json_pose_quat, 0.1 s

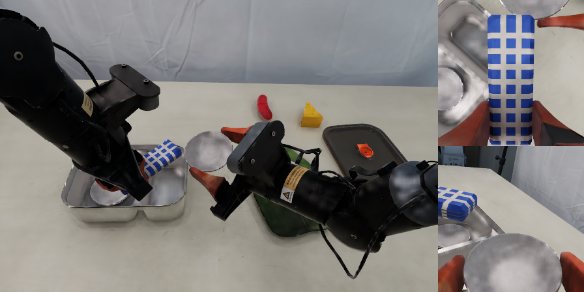R 314 -2 149, 62 76 -21, 78 -57 26, 78. L 249 109 172, 23 -22 -95, -71 -70 -1, 33. Camera -7 -6 485, 71 -1 -70, 1 -100 2
{"right": {"position": [0.314, -0.002, 0.149], "rotation": [0.193, -0.651, -0.424, -0.599], "gripper": 0.078}, "left": {"position": [0.249, 0.109, 0.172], "rotation": [0.060, 0.910, -0.381, 0.152], "gripper": 0.033}}

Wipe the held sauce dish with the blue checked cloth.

{"right": {"position": [0.318, -0.005, 0.152], "rotation": [0.170, -0.638, -0.440, -0.609], "gripper": 0.065}, "left": {"position": [0.253, 0.103, 0.168], "rotation": [0.056, 0.914, -0.382, 0.127], "gripper": 0.020}}
